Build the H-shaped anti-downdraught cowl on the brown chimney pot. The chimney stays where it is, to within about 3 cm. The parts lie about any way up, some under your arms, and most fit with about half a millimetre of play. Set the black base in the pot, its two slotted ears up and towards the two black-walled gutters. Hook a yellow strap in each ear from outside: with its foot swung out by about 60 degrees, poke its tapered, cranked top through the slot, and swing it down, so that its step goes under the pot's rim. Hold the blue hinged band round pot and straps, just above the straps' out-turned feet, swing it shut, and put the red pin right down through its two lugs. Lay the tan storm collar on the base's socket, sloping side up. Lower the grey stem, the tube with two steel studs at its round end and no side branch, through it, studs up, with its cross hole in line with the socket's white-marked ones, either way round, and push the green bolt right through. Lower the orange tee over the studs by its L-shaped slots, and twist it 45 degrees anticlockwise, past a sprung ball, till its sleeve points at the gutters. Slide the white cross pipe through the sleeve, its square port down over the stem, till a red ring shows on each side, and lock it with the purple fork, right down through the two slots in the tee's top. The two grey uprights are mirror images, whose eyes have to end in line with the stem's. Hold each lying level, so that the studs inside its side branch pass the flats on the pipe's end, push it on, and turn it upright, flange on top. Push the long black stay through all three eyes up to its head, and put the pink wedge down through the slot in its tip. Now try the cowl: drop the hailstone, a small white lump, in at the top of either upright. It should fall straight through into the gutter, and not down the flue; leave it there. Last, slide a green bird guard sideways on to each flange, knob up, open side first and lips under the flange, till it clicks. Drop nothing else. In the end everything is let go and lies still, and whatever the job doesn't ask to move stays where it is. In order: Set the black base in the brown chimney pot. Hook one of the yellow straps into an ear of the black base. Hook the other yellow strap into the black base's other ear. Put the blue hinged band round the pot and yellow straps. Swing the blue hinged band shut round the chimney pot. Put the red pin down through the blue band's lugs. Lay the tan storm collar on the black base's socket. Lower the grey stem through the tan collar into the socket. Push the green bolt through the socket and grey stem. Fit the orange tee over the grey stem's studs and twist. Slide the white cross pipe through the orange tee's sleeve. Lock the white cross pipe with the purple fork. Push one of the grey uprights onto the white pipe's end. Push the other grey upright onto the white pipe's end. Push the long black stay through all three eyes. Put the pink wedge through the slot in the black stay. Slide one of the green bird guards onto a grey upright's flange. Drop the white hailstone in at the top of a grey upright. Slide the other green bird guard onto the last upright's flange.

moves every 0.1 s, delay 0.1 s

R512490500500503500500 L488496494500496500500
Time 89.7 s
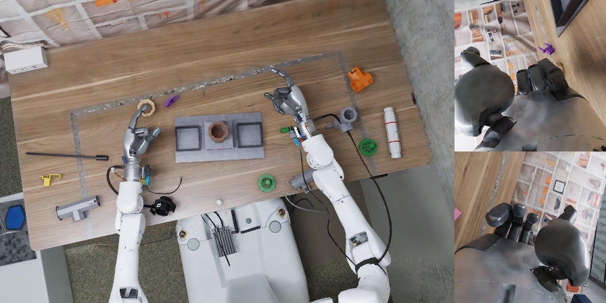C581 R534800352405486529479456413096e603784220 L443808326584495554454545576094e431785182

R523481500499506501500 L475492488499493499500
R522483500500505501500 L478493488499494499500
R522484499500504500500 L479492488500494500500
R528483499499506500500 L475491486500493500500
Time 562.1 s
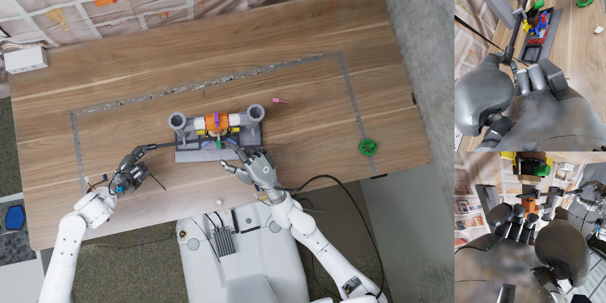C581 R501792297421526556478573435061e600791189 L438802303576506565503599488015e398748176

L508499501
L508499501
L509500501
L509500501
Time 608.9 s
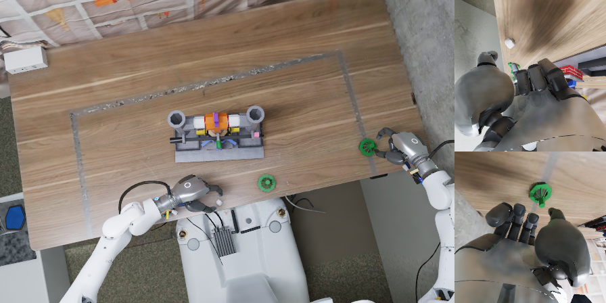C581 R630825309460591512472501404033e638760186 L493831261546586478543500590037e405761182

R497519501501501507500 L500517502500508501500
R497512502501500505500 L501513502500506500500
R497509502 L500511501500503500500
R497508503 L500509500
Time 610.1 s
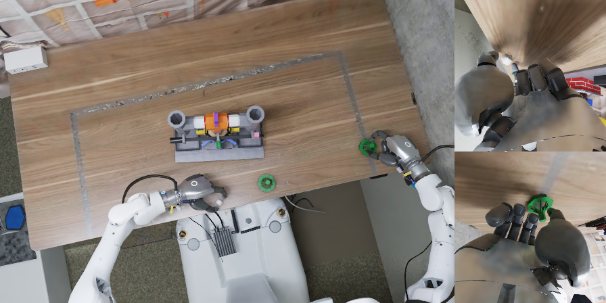C581 R628836310452587514472500404030e634766192 L495842261543586473553500585034e412768191

hold
hold
R499499501500500500471 L500500500500500500467
R499499500500500500471 L499500500500500500467
R499500500500500500489 L499500500500500500487
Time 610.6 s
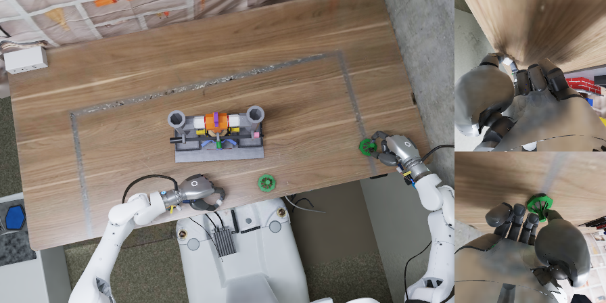C581 R628836310452587514472500404013e634766192 L495842260543586473553500585015e412768191

R500500500500500500489 L499500500500500500487
R500500500500500500489 L499500500500500501487
hold
hold
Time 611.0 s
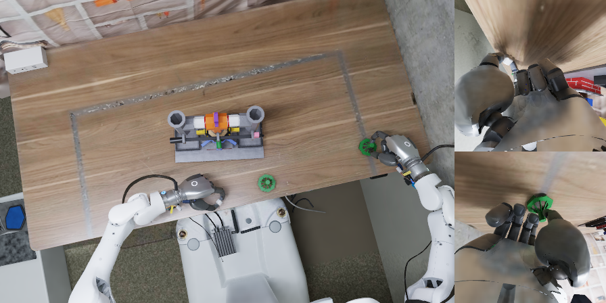C581 R628836310452587514472500404013e634766192 L495842261542587473553500585015e412768191

hold
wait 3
R500489500 L500489501
R500478500 L500478501
R501473500 L501473501
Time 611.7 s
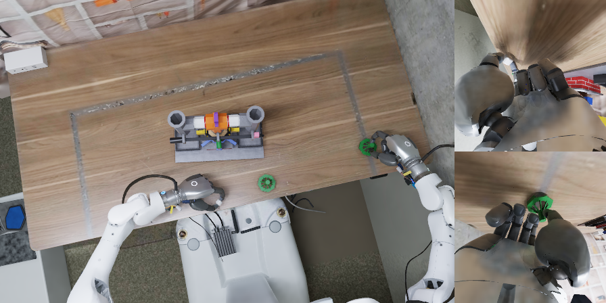C581 R628834310452586514472500404013e635765191 L494839260542587473553501585015e411766190

R502474500 L501475500
R502485499 L501485500
R501494500 L501493501
hold
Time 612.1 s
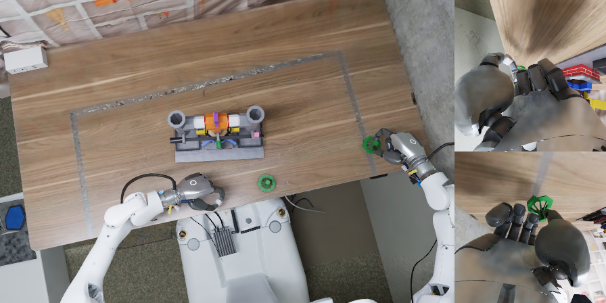C581 R628826310452586514472500404013e637762188 L494832260542587473553501585015e408763188

hold
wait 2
R487491502500501499490 L497485504
R473483504500502498490 L494470508500498500490
R459472507 L491454513501496500490
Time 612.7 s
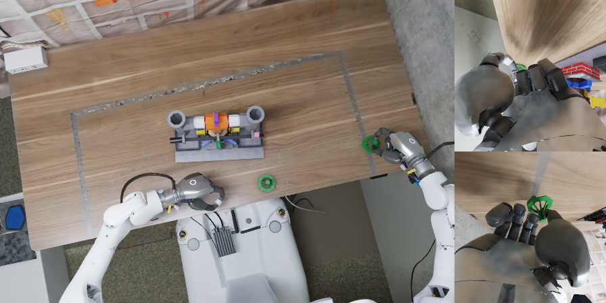C581 R626825311453587515470500405013e637762187 L494828261542586473552501585015e407761188

R454468508500501498490 L491448513501496500490
R453464511 L491445513502497500490
R453462512500498499490 L491445513502497500490
R456461514500497499490 L490445513501496501490
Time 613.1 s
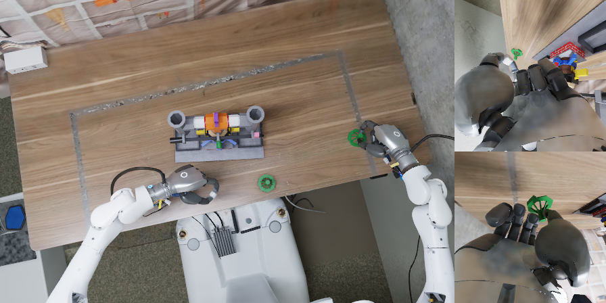C581 R609813315455588515468500405013e637762183 L490808266545586475547501588015e401751185

R456459516500496499490 L490445513501496501490
R456459516499496500490 L490445516501496501490
R457459516499495500490 L489447518501496501490
R457458516500494500490 L486451525502495501490
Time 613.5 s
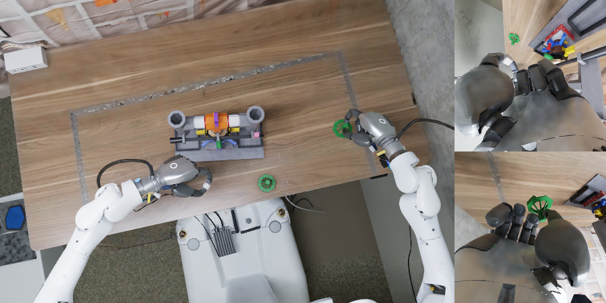C581 R593798320455589510472497404013e638759191 L486787272546586478541502591015e397741183

R458459516500494500490 L483454530502495501490
R457460515500494501490 L480461538501494500490
R456460514500493501490 L479466545501493500490
R462465511501493501490 L480476542501494500490e506508523
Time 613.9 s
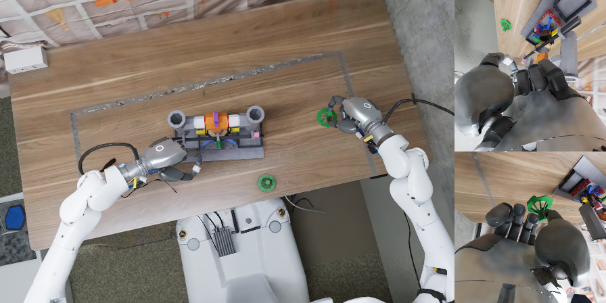C581 R576784325453588505480495402013e640753204 L479770284547586482535501594015e396737187

R469470510501494501490 L483482537501495500490e507509522
R472475508500495501490 L484487535501495500490
R483484506 L490491523501497500490
R488488505 L490492523500497500490
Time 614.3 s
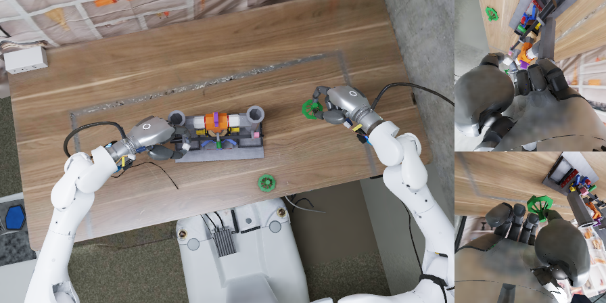C581 R564773329452587502488495401013e639748214 L473764298547587485529501596015e399739196

R488489503500498501490e495503511 L487493528500497500490
R485487503501497501490e494504512 L486491532500496499490
R489490504 L490494522500497499490
R495495502 L492499518500497500490
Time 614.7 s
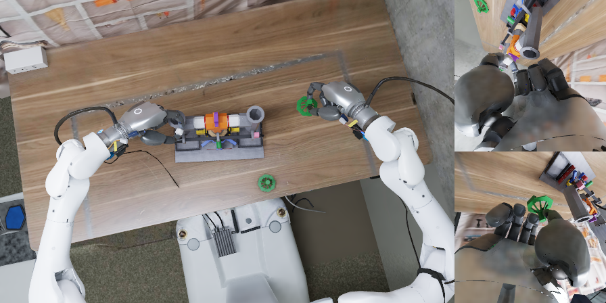C581 R560769330451587501490496401013e638748218 L468760308549586487525501597015e401740202

R499498501 L493503517
L494503516
Re497507502 L495502514500499500490
Re496508502 L496502509
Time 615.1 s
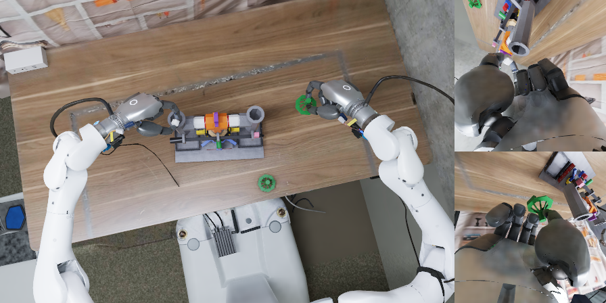C581 R559768330451587501490496401013e637748219 L466761314549587488522501597015e403740207

L498505505
L500508503
L500509503
L500508503
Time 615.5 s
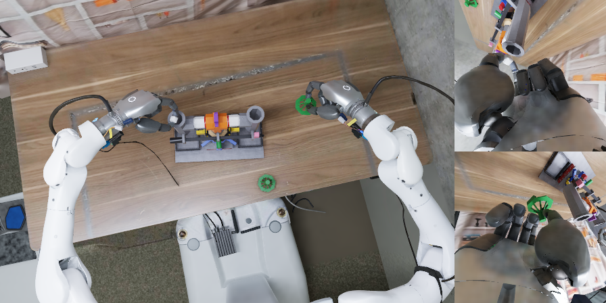C581 R559768330451587501490496401013e637749219 L465762316549587489522500598015e404740208

L500509503
L501509503
L501506502
L501503501
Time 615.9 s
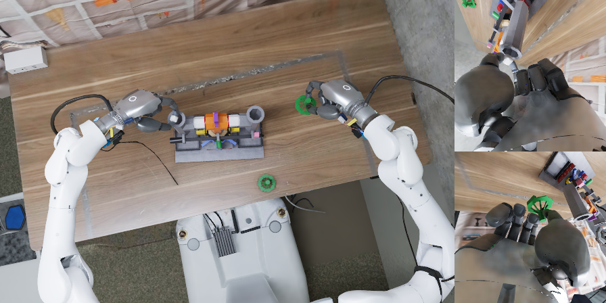C581 R559768330451587501490496401013e637750219 L465764317549587489522500598015e405741209

hold
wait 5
L501503501
L503505502
L503506502
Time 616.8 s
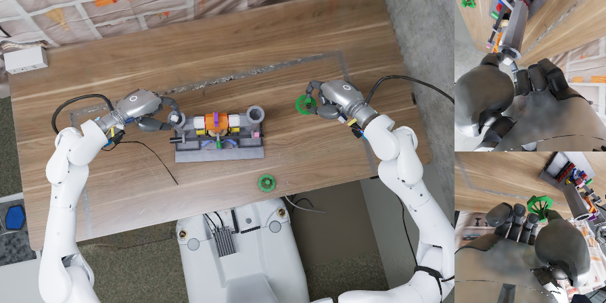C581 R559768330451587501490496401013e637750219 L465765317549587489522500598015e405742210

L502503501
hold
hold
hold
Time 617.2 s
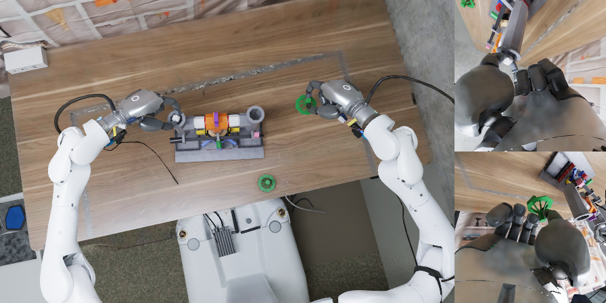C581 R559768330451587501490496401013e637750219 L466767318549587489522501598015e406742210

L500500501500499500514
hold
L500500501500500500507
L499500503
L500500503500500500507
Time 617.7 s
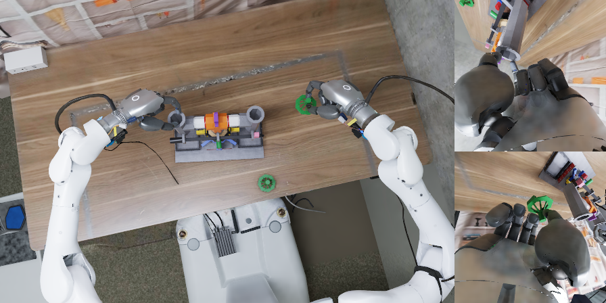C581 R559768330451587501490496401013e637750219 L466767318549586489521500598023e406742210

L500499501500500500508
L500499500500500500512
L500499500500500500509
hold
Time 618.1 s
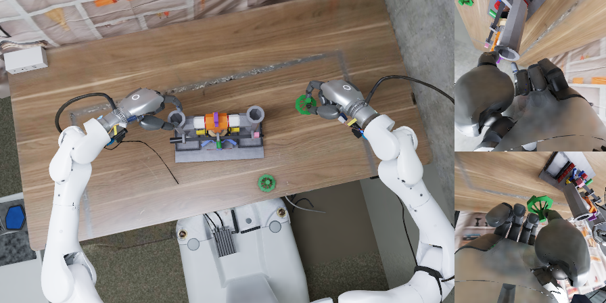C581 R559768330451587501490496401013e637750219 L466767319549586489521500598033e406742211

hold
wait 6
R487492501500498501490 L490494498
R475483502501496502490 L481487496
R480486501501496501490 L483489498
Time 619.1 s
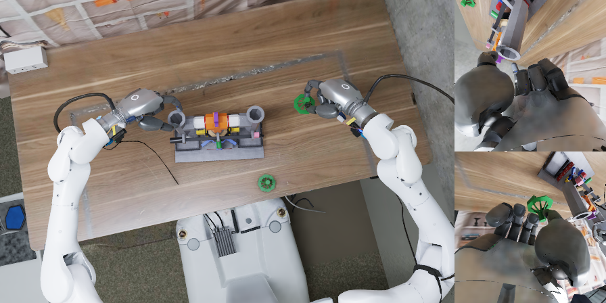C581 R557766331450587501492496400013e636749221 L464765318549586488522501598035e406742211

R479486502502496501490 L483494498501499499500
R474484503501495501490 L480498495500499497500
R469480503502494502490 L474499496499497496500
R467480502502495502490 L481502498499495493511
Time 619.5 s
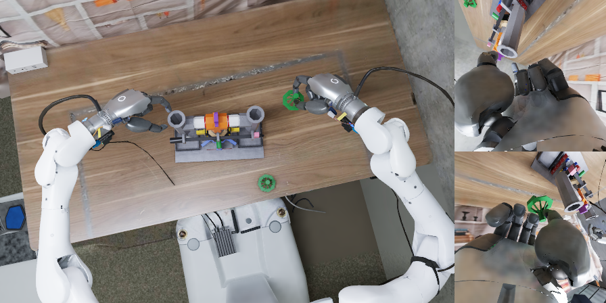C581 R548760332449586499498498400013e633748227 L457762316552585489521500598035e404741209

R465483501502495503490 L489506500499494490511
R464484500502494503490 L493509499499495489506
R464487499503495502490 L494510499499495489508
R463489499504495502490 L493509500499494489508
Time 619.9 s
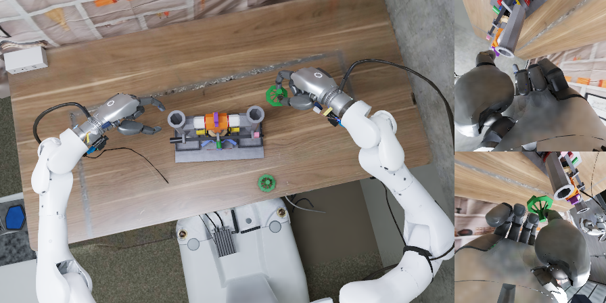C581 R535754332446584498504501400013e628749235 L453763316564577492514498599047e404744205

R462490497503495502490 L493509500498494490500
R461493496503496502490 L493508500498494490508
R460494495503496502490 L493508500499494489508
R461497494503496502490 L493509500499495490505
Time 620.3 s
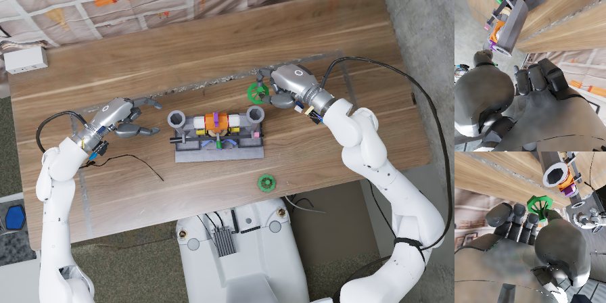C581 R521750332444583500509505401013e622751241 L451765317575566497506498600057e404748201

R461500494503497501490 L494509500499495490500
R461502493502497501490 L495507500499494489500
R460503492502497501490 L495508499499495490500
R461504493 L496508499499496492500
